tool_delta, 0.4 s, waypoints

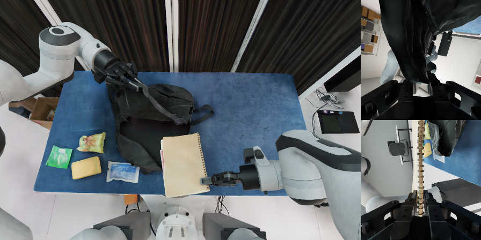R 92 650 44, -96 25 -8, 26 96 -9, 11. L -142 562 347, 78 10 -61, 57 26 78, 13. Camera 840, 1 93 37, 100 -1 0

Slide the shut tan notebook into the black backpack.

R502489520500494501489 L502516494507497489487
